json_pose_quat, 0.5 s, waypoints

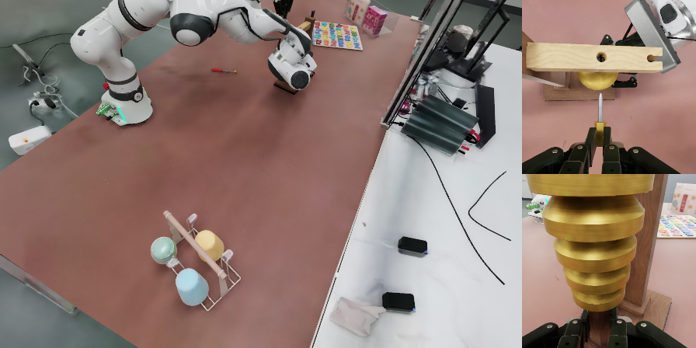R 485 41 83, -36 84 -42, 92 40 2, 23. L 400 53 280, 18 -19 -97, -13 -98 16, 13. Camera 848 -1136 859, -22 56 -80, 89 45 7
{"right": {"position": [0.485, 0.041, 0.083], "rotation": [0.448, -0.458, -0.706, -0.302], "gripper": 0.023}, "left": {"position": [0.400, 0.053, 0.280], "rotation": [0.088, 0.990, -0.057, 0.096], "gripper": 0.013}}

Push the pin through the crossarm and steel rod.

{"right": {"position": [0.485, 0.040, 0.093], "rotation": [0.442, -0.465, -0.704, -0.304], "gripper": 0.000}, "left": {"gripper": 0.000}}
